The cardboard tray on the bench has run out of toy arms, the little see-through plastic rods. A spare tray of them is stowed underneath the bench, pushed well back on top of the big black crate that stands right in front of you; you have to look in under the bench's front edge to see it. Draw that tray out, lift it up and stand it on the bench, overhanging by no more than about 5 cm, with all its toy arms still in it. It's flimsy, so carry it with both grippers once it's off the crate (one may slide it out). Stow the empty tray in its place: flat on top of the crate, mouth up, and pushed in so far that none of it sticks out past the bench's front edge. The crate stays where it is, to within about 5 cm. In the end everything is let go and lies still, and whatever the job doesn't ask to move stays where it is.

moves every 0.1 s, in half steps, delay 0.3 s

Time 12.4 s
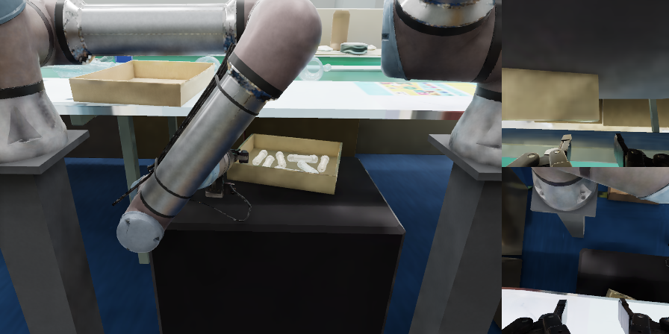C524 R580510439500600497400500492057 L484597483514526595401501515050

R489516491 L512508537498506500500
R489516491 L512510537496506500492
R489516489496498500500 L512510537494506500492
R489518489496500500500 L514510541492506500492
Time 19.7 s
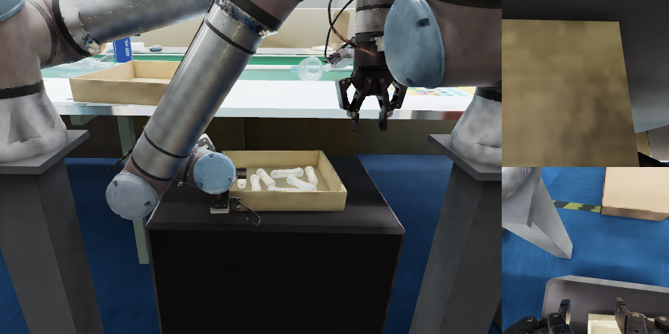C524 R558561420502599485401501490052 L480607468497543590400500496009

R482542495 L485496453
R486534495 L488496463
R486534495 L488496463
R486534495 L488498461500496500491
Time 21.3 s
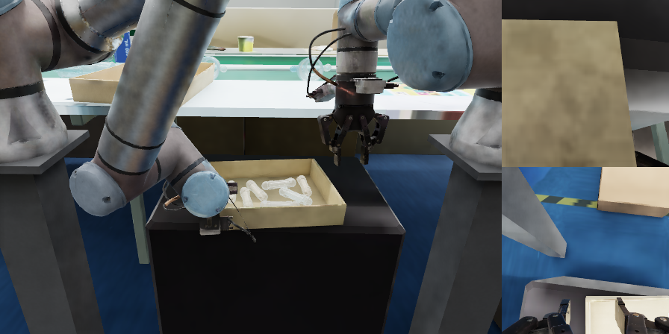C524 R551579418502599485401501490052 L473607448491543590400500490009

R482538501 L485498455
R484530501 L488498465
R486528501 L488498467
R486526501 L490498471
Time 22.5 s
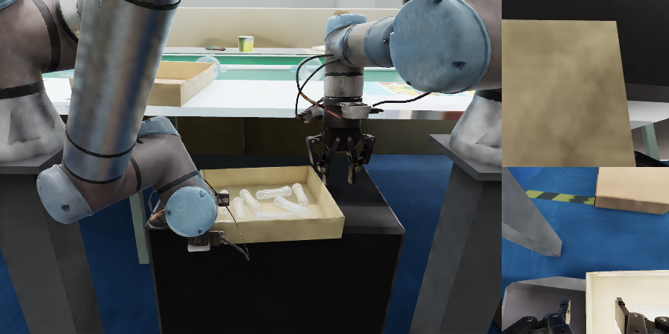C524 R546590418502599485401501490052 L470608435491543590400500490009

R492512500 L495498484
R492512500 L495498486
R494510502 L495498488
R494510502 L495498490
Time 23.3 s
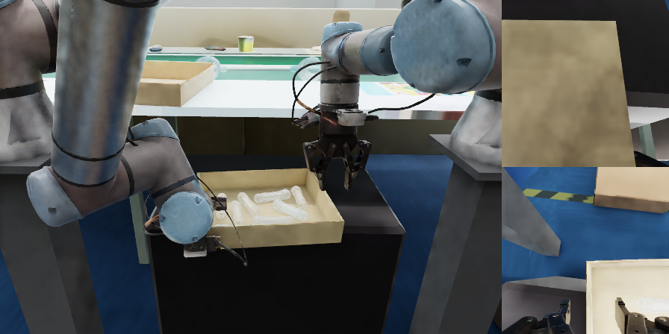C524 R544593418502599485401501490052 L468608431491543590400500490009

R496508500 L498498492
R496506500 L498498492
R494506502 L497498490
R494506502 L497498490
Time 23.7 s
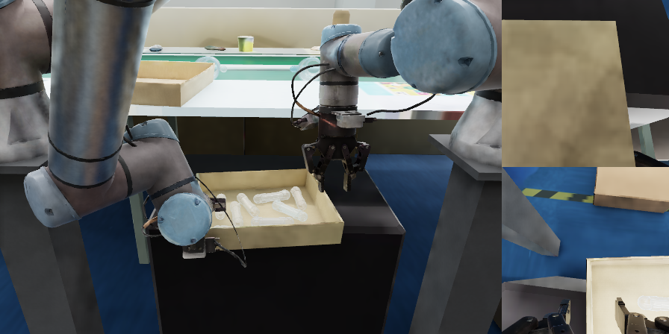C524 R544594418502599485401501490052 L468608430491543590400500490009

R494508502 L497498490
R496508500 L498498492
R496506500 L498498494
R498504500 L498498496
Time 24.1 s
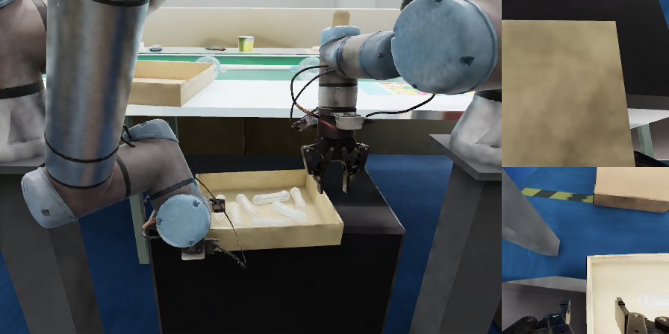C524 R544594418502599485401501490052 L468608429491542590400500490009

hold
hold
hold
hold
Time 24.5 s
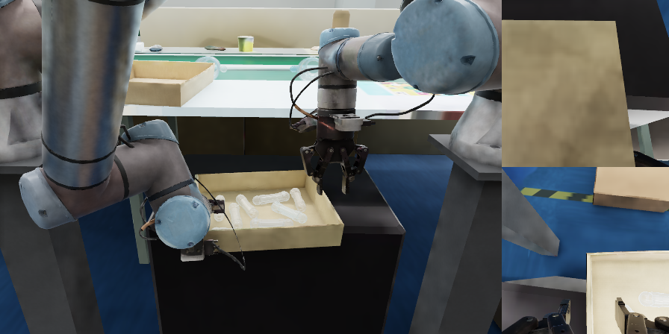C524 R543595418502599485401501490052 L468608428491543590400500490009

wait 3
R500510506498498500500
R501520512
R501530518498496500500
R503536522
R503540520500496500488
R503544516500496500488
R503546512500498500488
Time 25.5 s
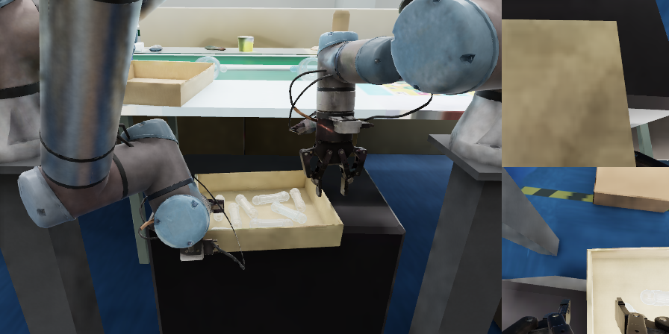C524 R543597419502599484401500489052 L467607428491543590400500490009

R502548508
R502538506
R502536504
R502532502
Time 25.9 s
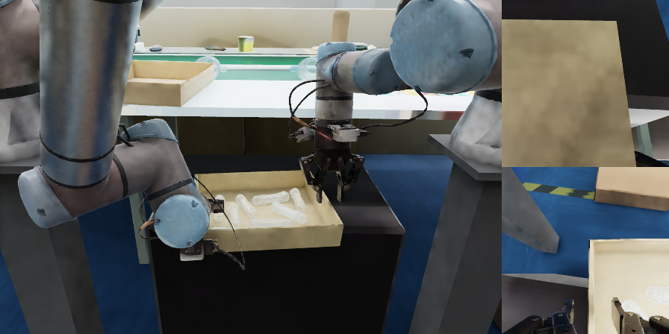C524 R543602421502599484401500488042 L467607428491543590400500490009

R502528502
R502522500
R502516500500500500460
R502510500500500500460
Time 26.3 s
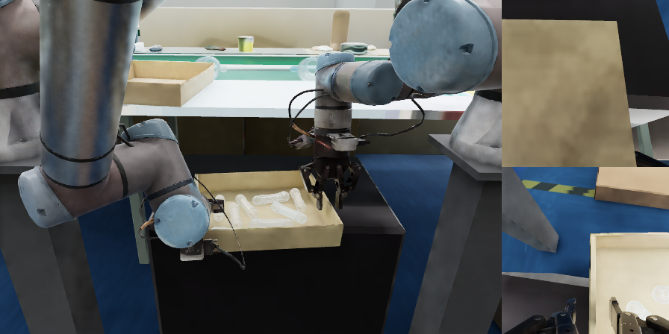C524 R543607422502599484401500488040 L467607428491543590400500490009

R502504500500500500460
hold
R500500500500500500471
R500500500500500500485
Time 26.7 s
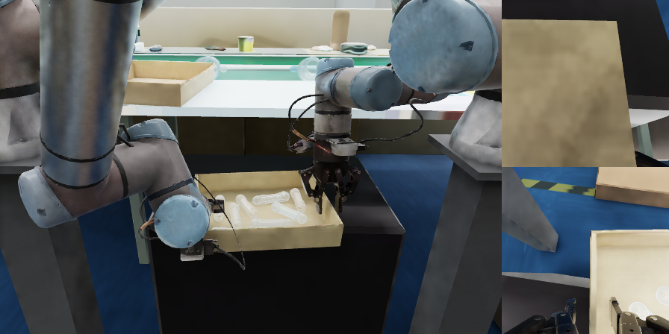C524 R543609422502599484401500488034 L467607428491543590400500490009

R502500500500500500491
R502500500500500500491
R502500500500500500491
hold
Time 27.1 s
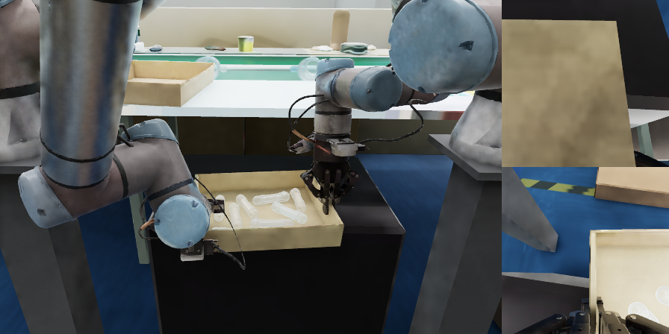C524 R543609422502599484401500488009 L468607428491543590400500490009

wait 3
R502488498 L500488500
R502476498 L500476498
R502452496 L500450496
R500430494 L498428494
R499406478 L497406480
R498388464 L496388468
R496380434 L495380442500502500491
R495378410502502500491 L493378420
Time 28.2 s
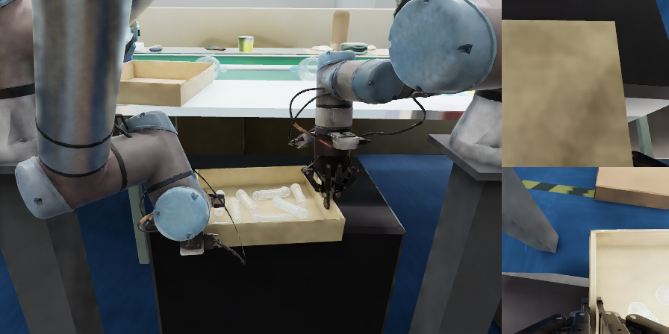C524 R543604422502599484401500488009 L468603428491543590400500490009

R496374394 L493372408
R496370386500504500491 L492368400500504500491
R498358400 L495354414
R501348414 L498344428
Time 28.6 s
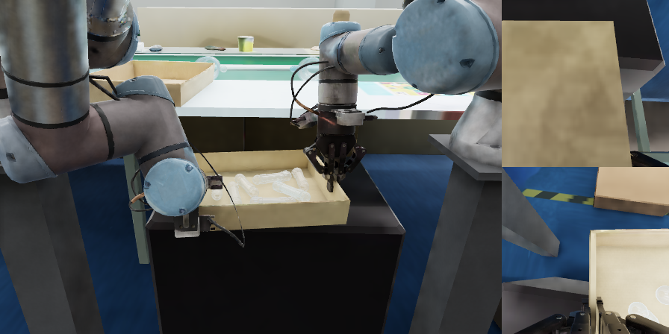C524 R543590415502599484401500488009 L467589421492542590400500491009

R507336440 L503332452
R512328459 L506324472
R513322475 L507320486
R515318485 L510316493
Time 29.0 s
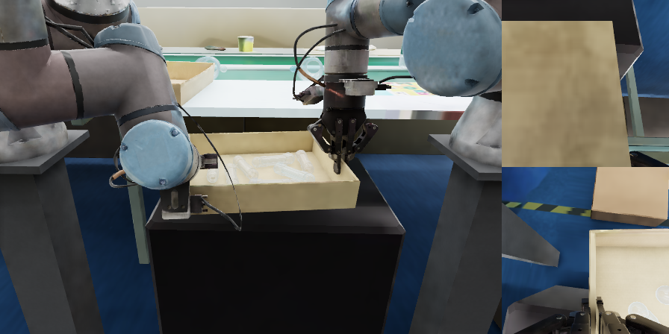C524 R543574404502599484401500489009 L467572411493542590400500492009

R511360489 L506360498
R514360497 L508362506
R514360501 L509362512
R517358521500502500491 L510360531500502500490
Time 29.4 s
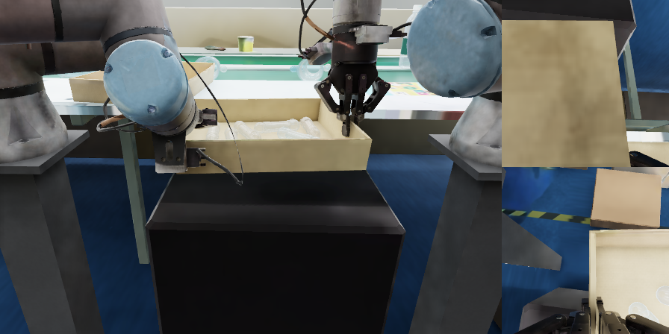C524 R544553401502599484401500489009 L468551408493542590400500492009

R520358537 L513358549
R524366565502504500491 L517366581500504500490
R525376587502506500491 L520376607
R528386607502506498491 L523386627500506500490
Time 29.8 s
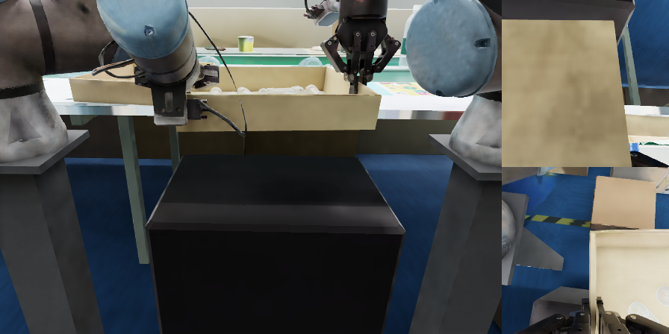C524 R545536401501599484401500490009 L470534409493542590400500493009

R529394619500508498491 L524392641500506500490
R529404619500506498491 L522402641500506500490
R527410617500506500491 L522410637500506498490
R524424601 L517422619
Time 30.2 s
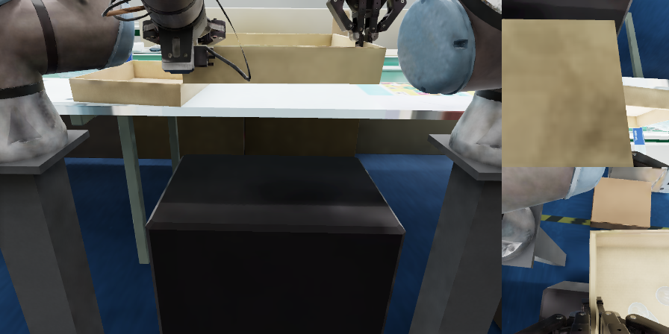C524 R548521411501599484400500492009 L472519420495542590400500495009

R521436587500504500491 L514434603500504500490
R515454559 L508454572
R512472537 L503470546
R507484520 L499484526
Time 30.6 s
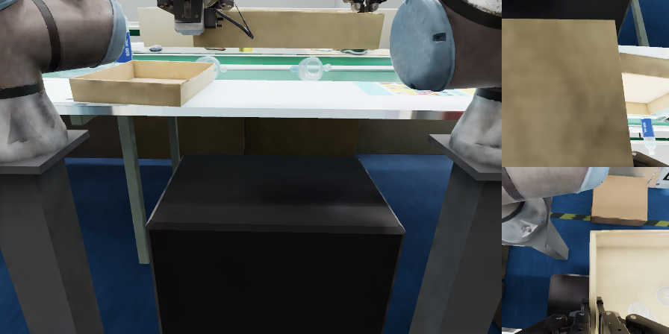C524 R550510425500599484400500494009 L476508436498543590400500498009

R507492510 L497492514
R504496504 L496496508
R504498502 L496498504
R504498500 L496500502
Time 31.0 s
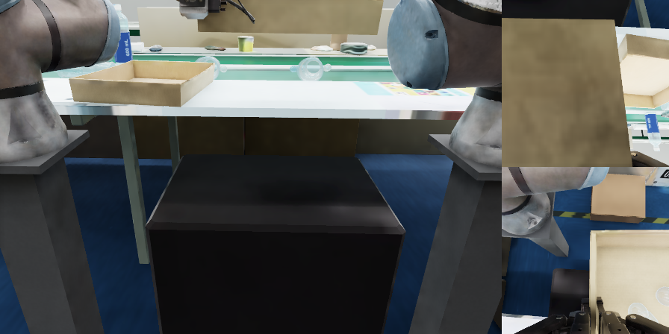C524 R551506431500599484400499495009 L477504443499542591400500499009

R504498500 L496500502
R504498500
R504506508 L499506512
R507512518 L499512522
R508518528 L502518532
R508522534500502498491 L502524538500502500490
R506524536 L502526540
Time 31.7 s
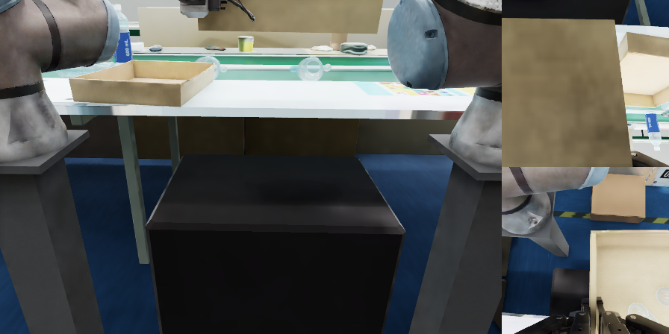C524 R552506431500599484400499495009 L477504444499543590400500499009

R506526536 L502526542
R506526538 L502526542
R506522530 L502522536
R506522530 L502522536
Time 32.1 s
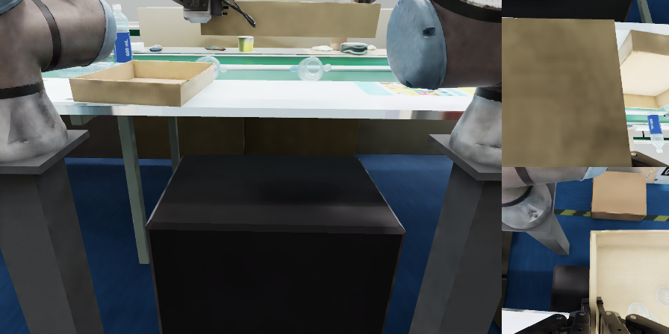C524 R552508435500599484400500496009 L477506448499543590400500499009

R506522530 L504522536
R506524532500502500491 L504524540
R506526534 L504524542
R506526536 L504524542
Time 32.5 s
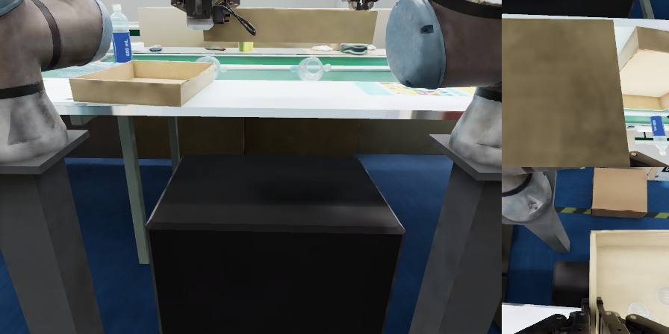C524 R553511439501599484400500496009 L478509452500543590400500500010

R506526538 L504526544500502500490
R506526538 L502526544
R506522530 L502520536
R506520530 L502520536
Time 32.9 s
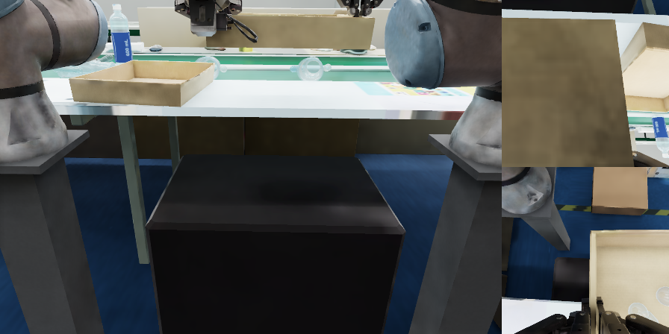C524 R553514443500599484400500497009 L479512457500543590400500500009

R506520532 L502520536
R506522534500502500491 L502522538
R506524536 L502524540
R506524538 L502524542
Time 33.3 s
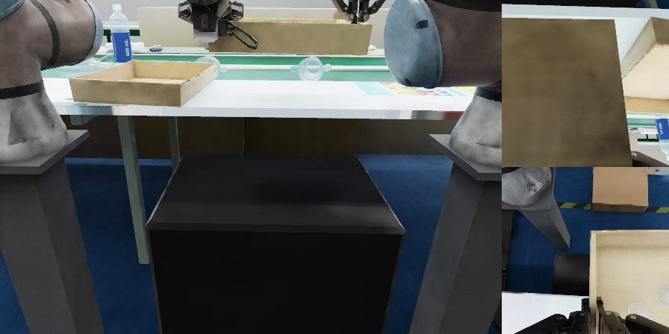C524 R554517448500599484400500497009 L479515461501543590400500500009

R506524538 L502526544502502500490
R506524540 L502526544
R504520532 L502520536
R504520532 L502520536
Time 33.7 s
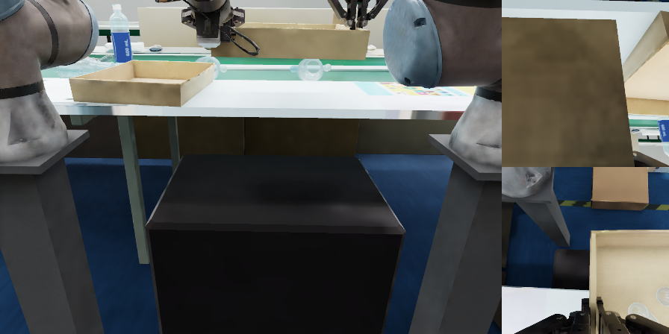C524 R555520452500599484400500498009 L480517466501543590400500501009

R504520532500502500491 L502520536
R506522536 L502522538
R506522538 L502524542
R506524538 L502524542
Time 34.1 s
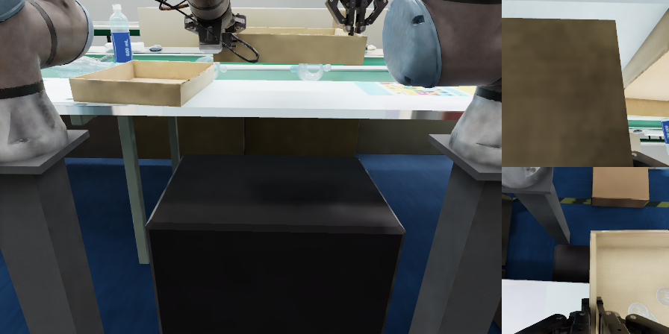C524 R555522456500599484400500498009 L481520470501542591400500501009

R506524540 L502524544500502500490
R504524540 L502524544
R504518532 L502520536
R504520532500502500491 L502520536
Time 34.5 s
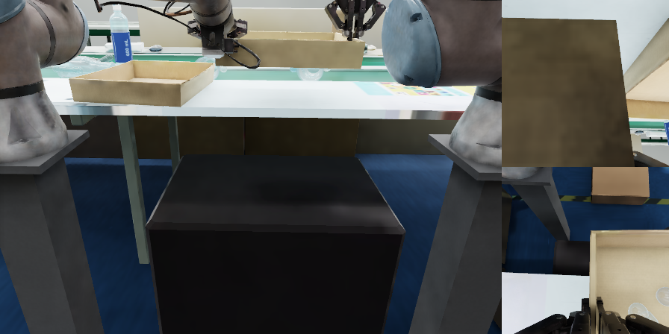C524 R556525460500599484400500499009 L481523475502542591400500502009

R504520532 L502522536
R506522534 L504524538
R506522538 L504524540
R506524538 L504524542
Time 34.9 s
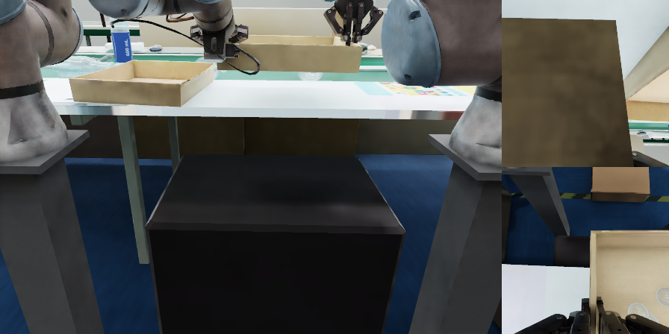C524 R556528464500599484400500499009 L482526480502542591400500502009

R506524540 L504526542
R506524540502502498491 L504526542500502500490
R504520532 L502520534
R504520532 L502522534
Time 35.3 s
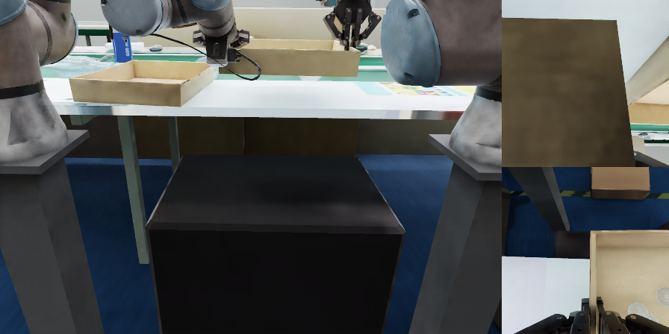C524 R557531468499599484400499500009 L483529484502542590400500503009

R504522532 L504522534
R506524534 L504524538
R506526536 L504526540
R506526538 L504528540
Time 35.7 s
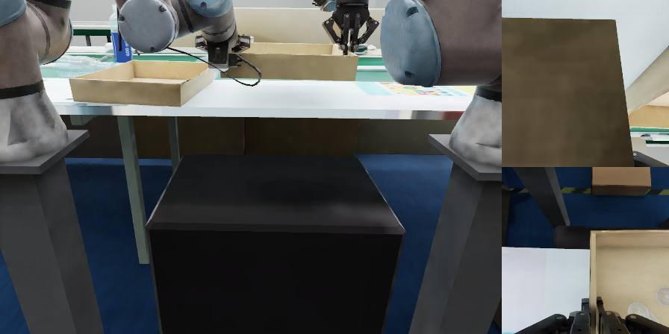C524 R557534473500599484400500500009 L483532489503543590400500503009

R506526538500502500491 L504528540
R506526536 L504528540
R504522530 L504522534
R504522528 L504522530500502500490
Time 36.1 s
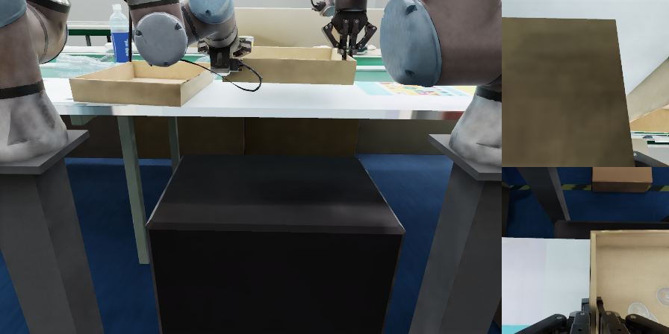C524 R558537477500599484400500501009 L484535493503543590400500504009

R503522526 L502522528
R503522524 L501522524
R503522522 L501522524
R503520520 L501520522
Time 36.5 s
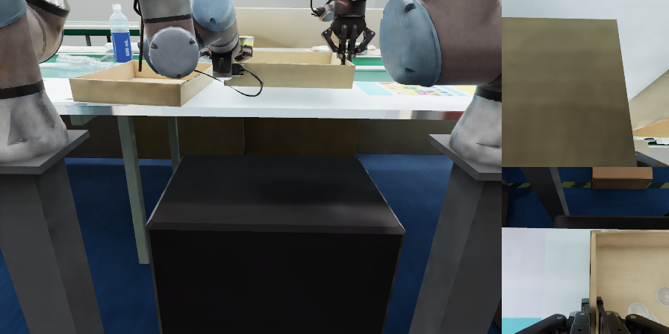C524 R559540480500599484400500501009 L485538497504543590400500504009

R503518520 L501520520
R501516518 L501518518
R501516516 L501516516
R501514514 L501514514
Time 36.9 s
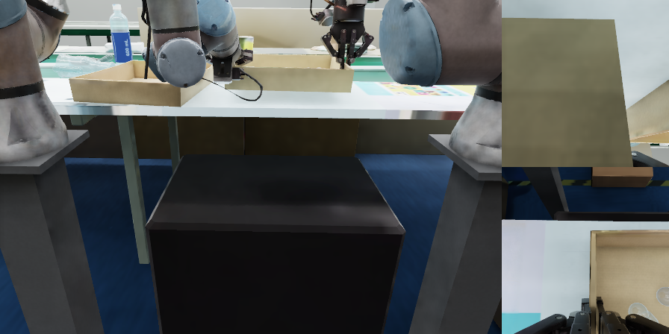C524 R559543483500599484400500501009 L485541500504543590400500505009

R501512512 L501512514
R503510512 L501510512
R503510510 L501510512
R503508510 L501508510
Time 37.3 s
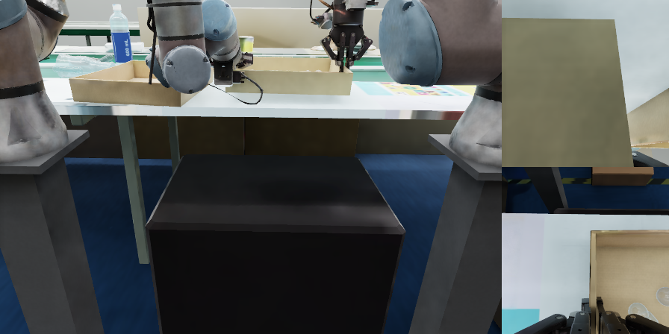C524 R559545485500599484400500501009 L485543502504543590400500505009

R500508508 L501508510
R500506508 L500506508
R500506506 L500506506
R500506506 L500506506
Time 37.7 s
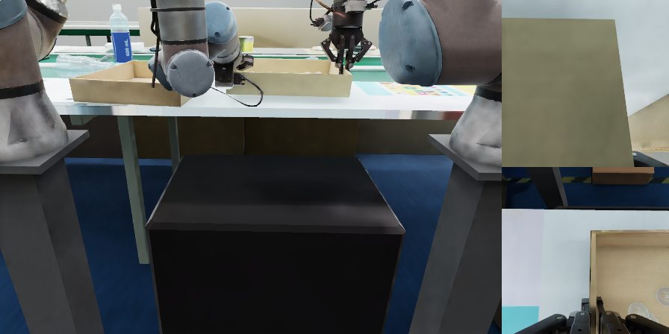C524 R559546486500599484400500501009 L485544503504543590400500505009

R500506504 L500506504
R500506504 L500506504
R500506504 L500506504
R500506504 L500506504
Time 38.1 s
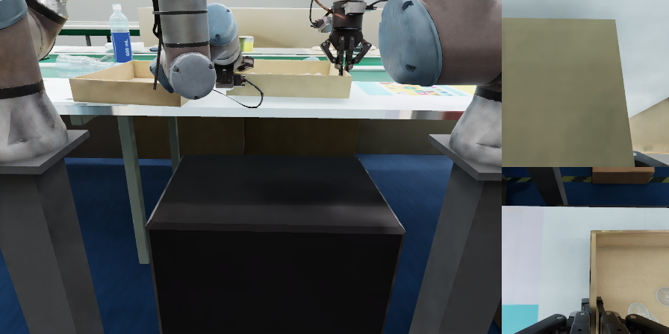C524 R559547487500599484400500501009 L485545504504543590400500505009

R500506504 L500506506
R500506504 L500506506
R500506504 L500506504
R500506504 L500506504
